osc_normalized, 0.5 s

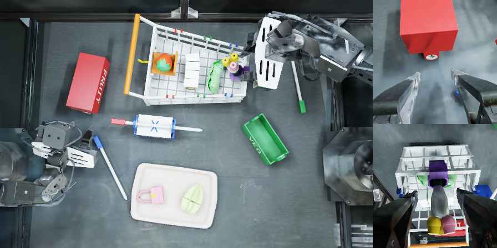R 237 -145 148, 4 27 -96, -99 13 0, 52. L 103 271 42, 77 -18 -62, -23 -97 -1, 43. Camera 0 1 862, 14 -1 -99, 0 -100 1

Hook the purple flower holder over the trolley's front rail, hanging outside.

[-0.001, 0.000, 0.000, 0.000, 0.000, 0.000, -0.65, 0.031, -0.011, -0.025, -0.003, 0.000, -0.001, -0.37]
